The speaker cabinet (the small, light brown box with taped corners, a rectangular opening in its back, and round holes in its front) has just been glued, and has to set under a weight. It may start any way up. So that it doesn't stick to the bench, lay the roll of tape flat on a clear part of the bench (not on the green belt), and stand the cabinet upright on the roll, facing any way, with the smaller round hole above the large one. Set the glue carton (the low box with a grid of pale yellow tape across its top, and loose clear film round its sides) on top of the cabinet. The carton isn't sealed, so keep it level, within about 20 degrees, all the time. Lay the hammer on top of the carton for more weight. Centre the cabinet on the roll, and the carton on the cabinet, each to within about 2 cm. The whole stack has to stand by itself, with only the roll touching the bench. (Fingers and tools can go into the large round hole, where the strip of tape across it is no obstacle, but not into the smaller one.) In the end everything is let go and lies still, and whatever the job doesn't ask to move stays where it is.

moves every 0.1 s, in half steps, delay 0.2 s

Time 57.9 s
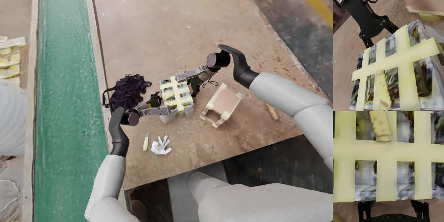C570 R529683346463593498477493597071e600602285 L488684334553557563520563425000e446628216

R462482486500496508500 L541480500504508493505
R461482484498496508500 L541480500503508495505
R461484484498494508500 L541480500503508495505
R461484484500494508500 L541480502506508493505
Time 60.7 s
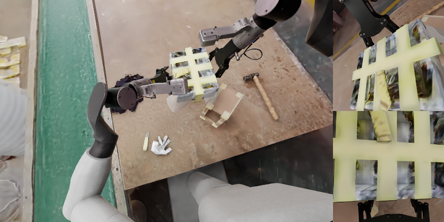C570 R546623337462593501483492598071e631568285 L503623329557557560516563424000e437615221

R507484471501492502500 L559478478503510495505
R505488470499494504500 L559482478503510495505
R506492468497494503500 L559488478503508497505
R506494468497494503500e520480486 L560490476503508497505
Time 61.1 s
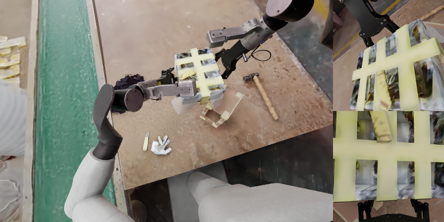C570 R551622334462593501484492598071e636565282 L509622326557557559516563424000e438616222

R506494468499494504500e520476485 L560490476503510495505
R501492473500494502500 L553490478503510495505
R499494473499492504500 L551494478503508497505
R501498471499494504500 L553496476503508497505
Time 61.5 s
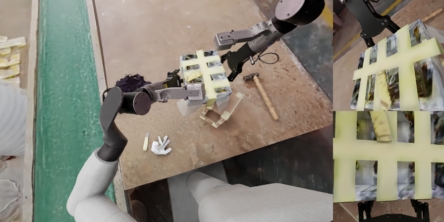C570 R556622332463593501484492598071e641563279 L514622324557557560516563424000e439617222

R506500468499494504500 L558498475503510495505
R503500470499494504500e518486486 L556498475501510494505
R503502470499494504500e516482485 L556498475501508496505
R505500470499494504500 L558496475503508497505
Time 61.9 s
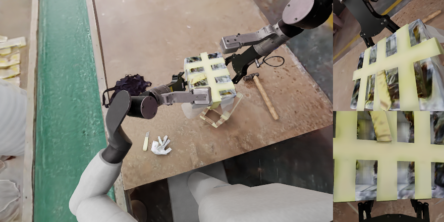C570 R560624330462593501485492598071e646563277 L518624322557557559516563424000e440618222

R505500470497494503500 L558498475503510495505
R503500470497492503500 L556498475501510494505
R503500470499492504500 L556498475501510496505
R505500470499494504500 L556496475503510497505
